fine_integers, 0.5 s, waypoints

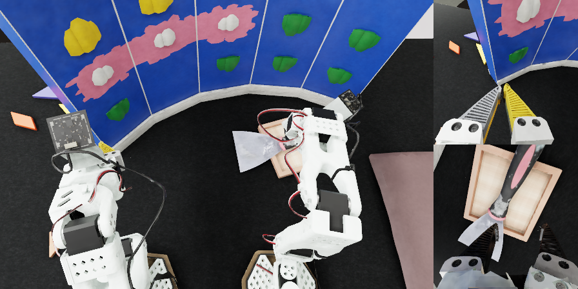R 217 -165 64, 22 -3 -98, -79 -59 -16, 44. L 159 144 181, 79 20 -58, 23 -97 -2, 0. Camera -12 3 573, 42 -3 -91, -1 -100 2
21727,-16512,6435,-27175,13924,-3226,4381,15877,14358,18105,-26742,-3034,-13663,0

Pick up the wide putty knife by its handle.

23944,-17875,6638,-24997,17869,-1951,4369,16596,15706,21450,-25785,-3675,-14610,0
